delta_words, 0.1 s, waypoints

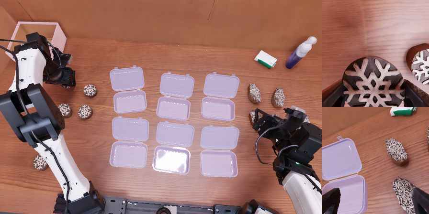R 379 653 261, 1 47 88, 92 34 -19, 72. L -383 727 434, 2 99 16, 99 0 -12, 55. Camera 803, 1 91 41, 100 -1 0

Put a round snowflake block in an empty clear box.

R right 44 down 5 away 42 tipnear 9 cw 2 tipright 2 open 1 L right 50 up 32 near 12 tipaway 3 cw 16 tipleft 1 close 41
